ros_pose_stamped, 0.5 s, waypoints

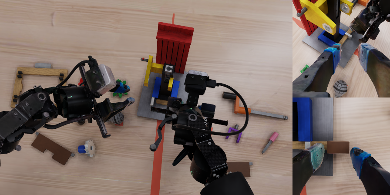R 336 -70 33, 50 -7 -86, -11 -99 1, 33. L 313 69 147, 36 -80 -47, -89 -45 7, 21. Camera 45 9 909, 33 3 -94, 9 -100 0
right_pose: {position: {x: 0.3360, y: -0.0697, z: 0.0325}, orientation: {x: 0.964, y: -0.052, z: 0.261, w: 0.021}}
right_gripper: {position: 0.0334}
left_pose: {position: {x: 0.3134, y: 0.0690, z: 0.1468}, orientation: {x: 0.738, y: -0.437, z: 0.421, w: 0.295}}
left_gripper: {position: 0.0214}

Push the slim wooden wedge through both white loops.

right_pose: {position: {x: 0.3383, y: -0.0715, z: 0.0343}, orientation: {x: 0.962, y: -0.054, z: 0.266, w: 0.023}}
right_gripper: {position: 0.0336}
left_pose: {position: {x: 0.3569, y: 0.1176, z: 0.0942}, orientation: {x: 0.846, y: -0.446, z: 0.255, w: 0.143}}
left_gripper: {position: 0.0218}
